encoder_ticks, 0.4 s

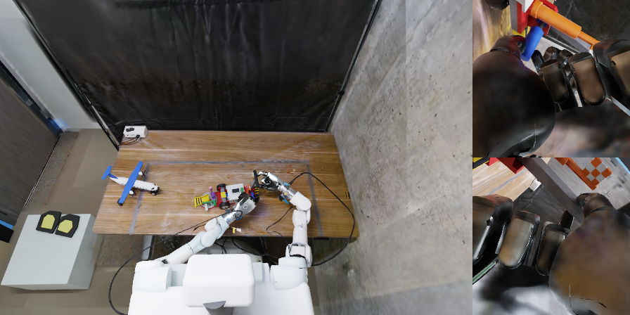R joints -41 -18 7 -51 15 46 57, 535 -164 163, -13 99 -9, -99 -13 1, 12, tips -24 -151 235, -24 -170 236, -7 -144 142, 13 -146 138, 32 -150 128. L joints 50 21 55 -93 110 11 17, 479 -157 79, 74 -31 -60, 36 -57 74, 12, tips -28 159 228, -32 181 230, -12 152 144, 5 158 133, 24 162 123. Camera -106 -29 1373, 55 -2 -83, -2 -100 2
1579,1838,2126,1470,2215,2566,2699,12,-24,-151,235,-24,-170,236,-7,-144,142,13,-146,138,32,-150,128,2612,2293,2674,990,3303,2178,2245,12,-28,159,228,-32,181,230,-12,152,144,5,158,133,24,162,123

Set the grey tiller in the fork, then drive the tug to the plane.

1578,1838,2126,1468,2216,2565,2699,0,-24,-150,235,-24,-170,236,-7,-144,142,13,-146,138,32,-150,128,2614,2295,2673,988,3302,2178,2245,0,-28,158,228,-32,181,230,-12,152,144,5,158,133,24,162,123
